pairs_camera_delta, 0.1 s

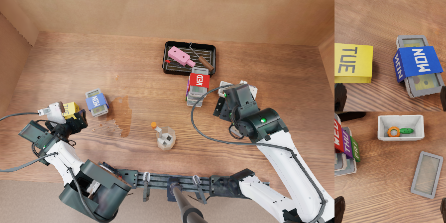R 238 -10 690, 18 -20 96, 94 31 -11, 91. L -381 15 770, -5 -55 83, 95 -28 -12, 94. Camera 858, 1 -37 -93

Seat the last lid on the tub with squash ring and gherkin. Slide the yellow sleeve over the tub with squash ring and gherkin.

R: position x=+25 y=+23 z=+5 rotation rx=-0.2 ry=+1.2 rz=+2.6 grip=+1 | L: position x=-34 y=-2 z=-1 rotation rx=-3.0 ry=-7.1 rz=+1.0 grip=+1
